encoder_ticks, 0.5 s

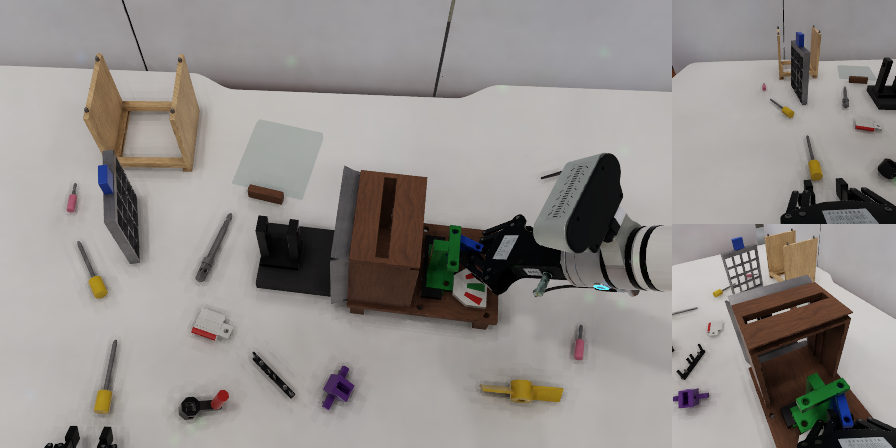R joints 38 97 -123 -49 -75 -42 108, 433 -84 55, 33 62 -71, 88 -47 0, 9. L joints 54 -120 105 88 -124 -22 121, 218 306 36, 82 1 -58, 1 -100 0, 29. Camera 94 51 776, 46 2 -89, 4 -100 0
2481,3153,651,1485,1194,1572,3271,9,2657,683,3243,3048,640,1798,3427,29

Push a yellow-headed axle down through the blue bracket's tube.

2483,3154,648,1483,1191,1575,3278,0,2657,683,3243,3048,640,1798,3427,30
